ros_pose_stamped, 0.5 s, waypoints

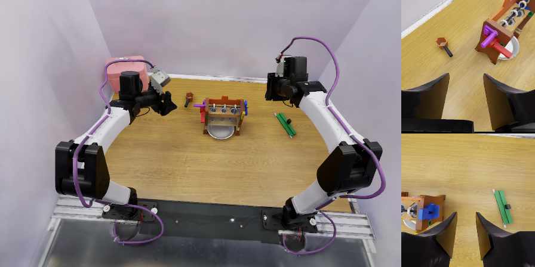R 439 -225 224, 76 9 -64, 11 -99 -1, 33. L 389 181 203, 63 -68 -38, -73 -68 0, 58. Camera -171 36 843, 54 2 -84, 6 -100 2
right_pose: {position: {x: 0.4386, y: -0.2253, z: 0.2237}, orientation: {x: -0.905, y: -0.046, z: -0.423, w: 0.026}}
right_gripper: {position: 0.0333}
left_pose: {position: {x: 0.3894, y: 0.1812, z: 0.2033}, orientation: {x: 0.760, y: -0.333, z: 0.512, w: 0.224}}
left_gripper: {position: 0.0584}

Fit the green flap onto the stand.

right_pose: {position: {x: 0.4083, y: -0.3835, z: 0.1046}, orientation: {x: -0.859, y: -0.164, z: -0.476, w: 0.095}}
right_gripper: {position: 0.0326}
left_pose: {position: {x: 0.3893, y: 0.1812, z: 0.2032}, orientation: {x: 0.760, y: -0.333, z: 0.512, w: 0.224}}
left_gripper: {position: 0.0581}
